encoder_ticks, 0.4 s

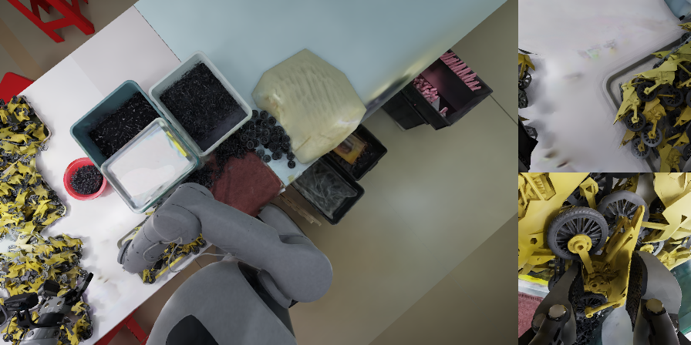R joints -165 112 142 -77 -12 -20 47, 316 161 75, 16 10 -98, 79 58 19, 34. L joints 63 25 -34 -114 7 -20 5, 376 416 237, 66 -38 -64, -50 -87 0, 120. Camera 206 -293 930, 4 -3 -100, -64 -77 0
175,3320,3666,1176,1906,1820,2585,34,2763,2328,1658,750,2124,1815,2106,120

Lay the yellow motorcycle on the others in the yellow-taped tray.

181,3317,3670,1168,1910,1820,2587,48,2763,2328,1658,750,2124,1815,2106,120
